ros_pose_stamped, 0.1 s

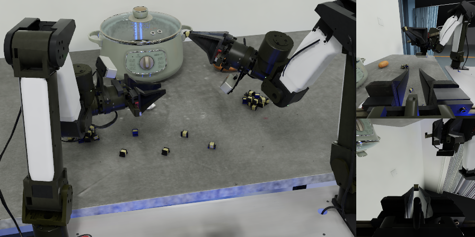R 326 -38 266, 47 83 31, -88 44 17, 12. L 289 51 158, 20 -98 0, -98 -20 -1, 26. Camera -756 208 748, 83 -16 -53, -19 -98 0
right_pose: {position: {x: 0.3258, y: -0.0383, z: 0.2659}, orientation: {x: -0.249, y: 0.533, z: 0.465, w: 0.662}}
right_gripper: {position: 0.0124}
left_pose: {position: {x: 0.2887, y: 0.0513, z: 0.1579}, orientation: {x: 0.545, y: -0.449, z: 0.551, w: 0.445}}
left_gripper: {position: 0.0257}

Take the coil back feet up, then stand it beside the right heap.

right_pose: {position: {x: 0.3276, y: -0.0395, z: 0.2721}, orientation: {x: -0.275, y: 0.505, z: 0.421, w: 0.701}}
right_gripper: {position: 0.0000}
left_pose: {position: {x: 0.2887, y: 0.0514, z: 0.1580}, orientation: {x: 0.546, y: -0.449, z: 0.551, w: 0.444}}
left_gripper: {position: 0.0260}
